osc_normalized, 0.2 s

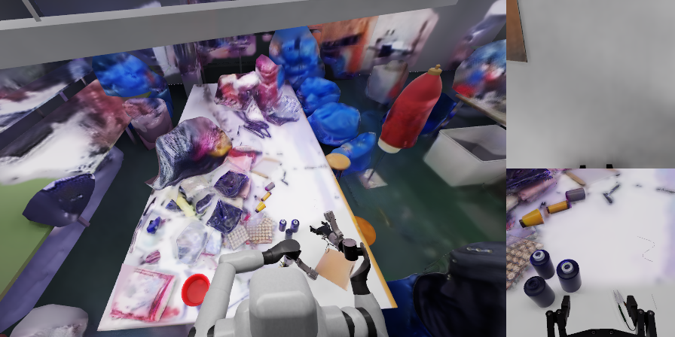R 470 -327 208, 80 22 -56, 27 -96 1, 71. L 321 -133 12, 0 0 -100, -77 63 0, 26. Camera -42 59 1247, 70 -4 -72, -8 -100 -3

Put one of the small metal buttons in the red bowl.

[0.000, 0.000, 0.000, 0.000, 0.000, 0.000, -1.00, -0.007, 0.000, -0.004, 0.000, 0.000, 0.000, 1.00]
